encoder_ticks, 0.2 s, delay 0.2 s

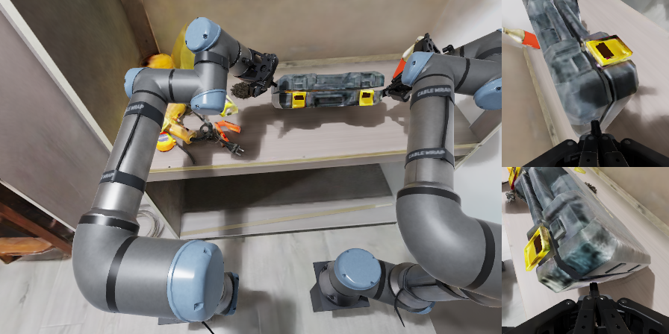R joints -113 -83 -88 -89 132 -84, 449 -416 142, 37 56 -74, 88 -46 9, 0. L joints -100 -83 -88 -67 60 113, 490 -78 176, 36 -57 -74, -61 45 -65, 0. Camera -184 24 708, 57 -2 -82, -7 -100 -3
765,1104,1045,1030,3546,1095,0,915,1101,1046,1283,2728,3335,0

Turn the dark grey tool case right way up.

761,1123,1022,1011,3542,1082,0,909,1129,1016,1271,2719,3335,0
